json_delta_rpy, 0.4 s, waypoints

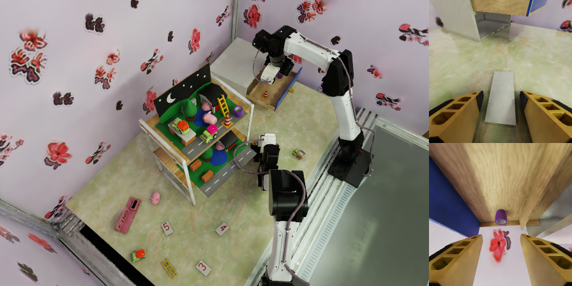R 424 -450 161, 0 -50 -86, 100 -1 0, 57. L 307 -160 13, 50 -75 -43, -83 -56 0, 59. Camera 119 448 1024, 31 -42 -86, -81 -59 0

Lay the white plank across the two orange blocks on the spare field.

{"right": {"grip": 0.62}, "left": {"grip": 0.31}}
